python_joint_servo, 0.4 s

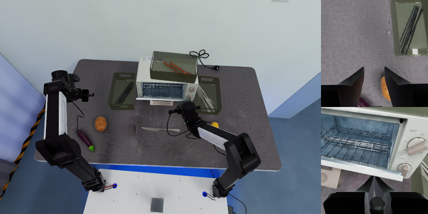R joints 30 98 51 19 15 6, 437 -104 131, 87 20 -44, 23 -97 1, 0. L joints 20 98 96 -61 10 19, 398 418 205, 47 -1 -88, 0 -100 0, 35. Camera -90 8 939, 52 0 -85, 4 -100 2
right.servo_j([0.528, 1.705, 0.897, 0.339, 0.269, 0.106])
right.gripper.move(0.000)
left.servo_j([0.354, 1.717, 1.680, -1.059, 0.168, 0.323])
left.gripper.move(0.035)

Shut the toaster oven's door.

right.servo_j([0.481, 1.795, 1.090, 0.263, 0.234, 0.083])
